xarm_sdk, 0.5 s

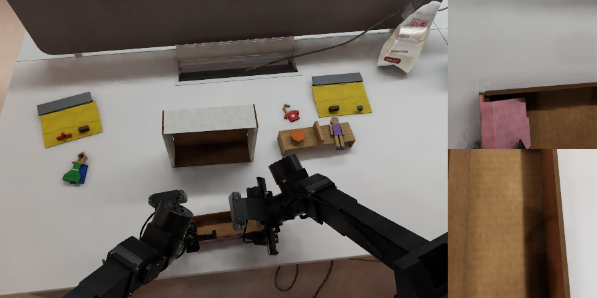R 376 -53 12, 0 64 -77, 100 1 0, 57. L 359 83 34, 44 -19 -88, -1 -98 21, 19. Camera 155 7 756, 50 -3 -87, -8 -100 0
right.set_servo_cartesian([376.4, -52.5, 11.8, 179.7, -39.7, 90.7])
right.set_gripper_position(553)
left.set_servo_cartesian([358.8, 82.9, 34.1, 166.6, -25.9, 5.4])
left.set_gripper_position(188)

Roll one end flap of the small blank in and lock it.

right.set_servo_cartesian([371.7, -46.9, 11.0, 179.5, -40.2, 92.7])
right.set_gripper_position(160)
left.set_servo_cartesian([364.1, 92.2, 27.2, 181.0, -32.6, 0.2])
left.set_gripper_position(123)
